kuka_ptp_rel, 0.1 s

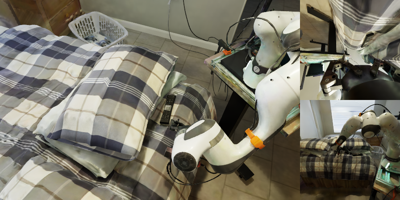R joints 54 59 -47 -90 11 91 148, 494 42 162, -56 -54 -63, 62 -78 11, 89. Camera 908 390 1028, -32 -51 -80, -85 53 0

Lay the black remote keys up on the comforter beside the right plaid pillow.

PTP_REL {A1 0.09, A2 0.19, A3 -0.13, A4 0.01, A5 -0.06, A6 0.23, A7 0.12}
